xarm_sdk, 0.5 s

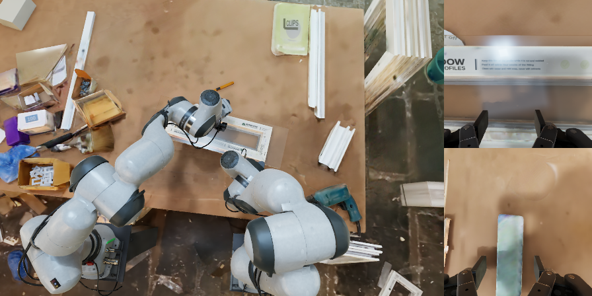R 332 -291 29, -5 -28 -96, -98 18 0, 66. L 556 -104 53, 0 1 -100, -19 -98 -1, 64. Camera 172 -177 1253, 24 1 -97, 8 -100 1
right.set_servo_cartesian([331.6, -291.3, 29.5, -180.0, -16.7, -100.6])
right.set_gripper_position(625)
left.set_servo_cartesian([555.8, -104.4, 52.5, -179.4, 0.3, -10.8])
left.set_gripper_position(605)

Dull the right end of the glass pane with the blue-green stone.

right.set_servo_cartesian([333.1, -293.3, 21.5, -180.0, -17.0, -100.2])
right.set_gripper_position(104)
left.set_servo_cartesian([555.6, -104.6, 49.9, -179.2, 0.2, -10.8])
left.set_gripper_position(613)
